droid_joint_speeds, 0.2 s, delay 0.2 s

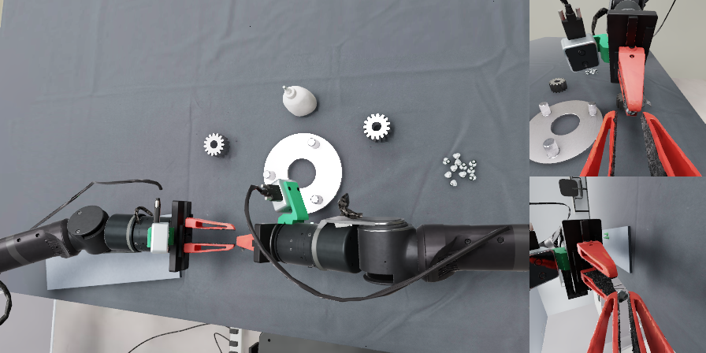R joints -1 143 -53 -51 -23 98, 249 64 109, 0 93 -37, 0 -37 -93, 8. L joints 7 124 -63 -77 24 128, 256 96 107, 0 -99 -14, -100 0 0, 21. Camera 298 -197 703, 8 36 -93, 3 -93 -36

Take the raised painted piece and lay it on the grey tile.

[0.00, 0.00, 0.00, 0.00, 0.00, 0.00, 1.00, 0.02, 0.06, 0.05, 0.05, -0.10, -0.04, 0.80]
